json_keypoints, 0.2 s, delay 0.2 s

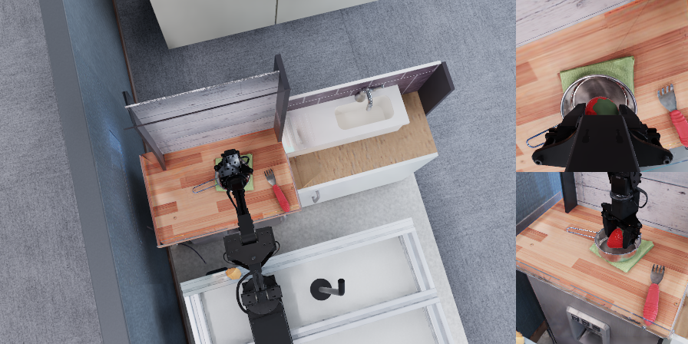R 327 -10 46, 0 0 -100, -34 -94 0, 41. Camera 42 3 1438, 19 -5 -98, -25 -97 0
{"arm": {"points": [326.3, -10.2, 165.7, 337.1, 18.2, 45.8, 316.6, -38.8, 45.7]}}

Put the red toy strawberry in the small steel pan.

{"arm": {"points": [327.5, -7.6, 156.1, 335.9, 13.0, 36.0, 320.6, -30.1, 36.2]}}
